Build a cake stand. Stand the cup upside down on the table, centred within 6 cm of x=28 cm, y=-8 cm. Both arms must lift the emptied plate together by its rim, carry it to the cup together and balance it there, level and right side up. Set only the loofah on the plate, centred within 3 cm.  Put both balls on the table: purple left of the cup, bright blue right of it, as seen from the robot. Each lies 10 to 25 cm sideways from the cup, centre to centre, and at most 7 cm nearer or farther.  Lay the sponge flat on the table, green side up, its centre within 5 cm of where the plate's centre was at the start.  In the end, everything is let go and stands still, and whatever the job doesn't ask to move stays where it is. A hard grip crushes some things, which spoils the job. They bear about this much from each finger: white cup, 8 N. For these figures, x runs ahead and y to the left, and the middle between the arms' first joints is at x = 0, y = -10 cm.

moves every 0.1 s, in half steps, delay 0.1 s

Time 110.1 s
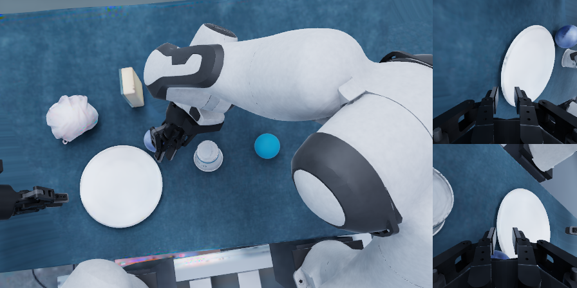C577 R475734294461570440428436473024e551600273 L416734268565575510571435527024e430587224

R504500499
R504500499
R504500499
R504498499
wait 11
L502500498
R492512487 L516516501
R484526475 L526530502
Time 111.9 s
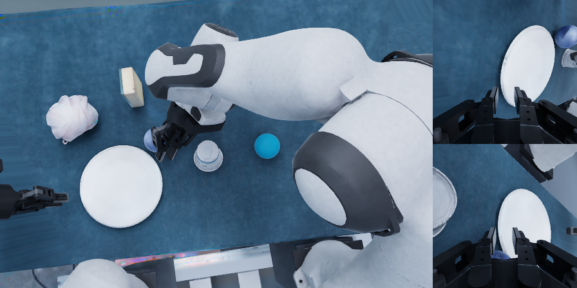C577 R475734294461570440428436472024e551600273 L416734268565576510571435527024e430587224

R484528475 L526532504
R479534477 L526538504
R477538480 L523540508
R475538482 L523540508
R476534486 L519534509
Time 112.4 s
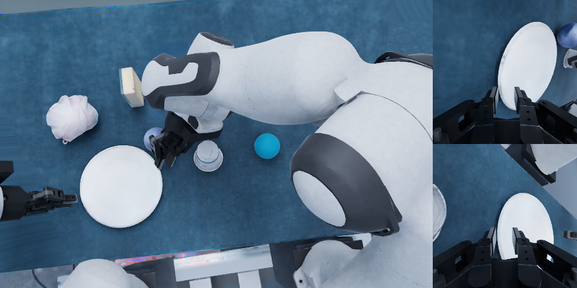C577 R475737290463570439428437471024e550601273 L420737268564576511571436528024e429587225

R476532488 L517532509
R478530488 L513530508
R477530490 L513530508
R477528490 L513530508
R477528490 L513528508
